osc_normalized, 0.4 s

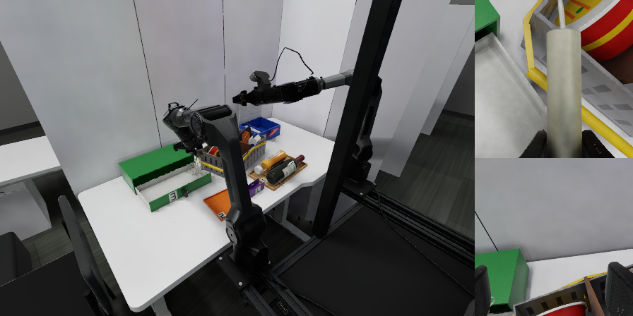R 378 -11 344, 94 14 -32, 7 -97 -23, 65. L 424 180 154, 20 -46 -87, -57 -77 27, 18. Camera -306 599 662, 64 -55 -54, -65 -76 0

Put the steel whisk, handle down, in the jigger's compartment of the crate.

[0.000, 0.000, 0.000, -0.002, -0.003, 0.003, -0.31, 0.065, -0.160, 0.074, -0.233, 0.176, 0.351, 1.00]
